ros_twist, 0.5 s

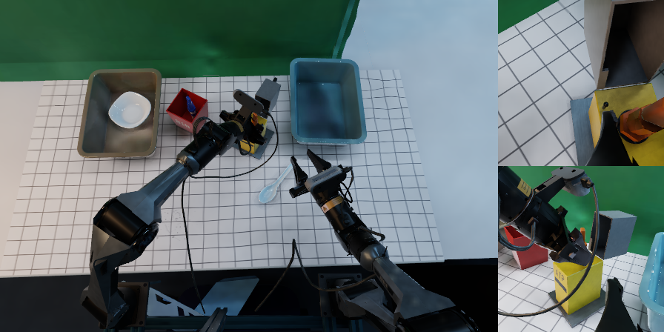R 329 -182 190, 90 41 -13, 42 -91 0, 39. L 464 -64 124, 54 -42 -73, -62 -79 -1, 41. Camera 73 -32 878, 33 -2 -94, -3 -100 1

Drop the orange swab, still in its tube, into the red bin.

right_twist: {linear: {x: 0.000, y: 0.000, z: 0.000}, angular: {x: 0.00, y: 0.00, z: 0.00}}
right_gripper: {position: 0.040}
left_twist: {linear: {x: 0.001, y: 0.000, z: -0.001}, angular: {x: 0.00, y: 0.00, z: 0.01}}
left_gripper: {position: 0.042}
